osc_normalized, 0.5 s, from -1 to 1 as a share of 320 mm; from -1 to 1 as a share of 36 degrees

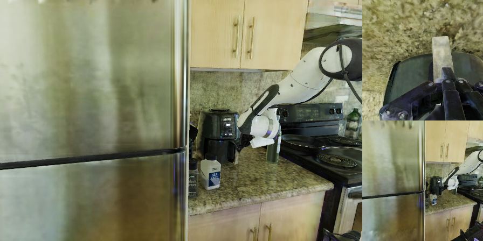R 640 -32 124, 50 1 -86, -2 100 0, 1. Camera -160 664 513, 90 -37 -21, -38 -92 0

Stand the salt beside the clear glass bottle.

[-0.125, -0.003, 0.026, -0.001, 0.003, 0.012, 0.07]
